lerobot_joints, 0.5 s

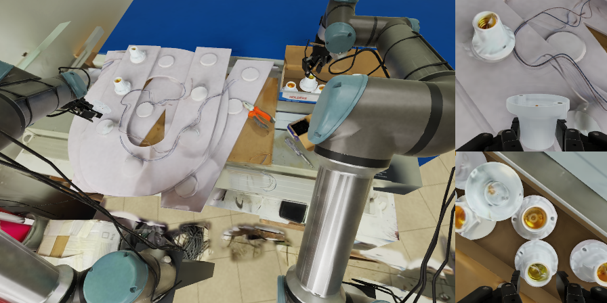R joints 87 -41 57 -110 -87 -37, 820 -179 75, 7 5 -100, -55 83 1, 48. L joints 123 -62 96 -131 -111 -108, 524 670 81, 29 -25 -93, -64 -77 0, 46. Camera 78 -7 752, 44 15 -89, 17 -98 -8
{"right_j1.pos": 86.8, "right_j2.pos": -41.2, "right_j3.pos": 57.3, "right_j4.pos": -109.8, "right_j5.pos": -86.9, "right_j6.pos": -36.6, "right_grip.pos": 54, "left_j1.pos": 123.4, "left_j2.pos": -61.7, "left_j3.pos": 96.4, "left_j4.pos": -131.4, "left_j5.pos": -111.4, "left_j6.pos": -108.0, "left_grip.pos": 52}

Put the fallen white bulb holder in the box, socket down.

{"right_j1.pos": 86.9, "right_j2.pos": -42.1, "right_j3.pos": 56.8, "right_j4.pos": -108.7, "right_j5.pos": -87.0, "right_j6.pos": -36.6, "right_grip.pos": 99, "left_j1.pos": 123.5, "left_j2.pos": -62.4, "left_j3.pos": 95.9, "left_j4.pos": -130.5, "left_j5.pos": -111.4, "left_j6.pos": -108.0, "left_grip.pos": 6}
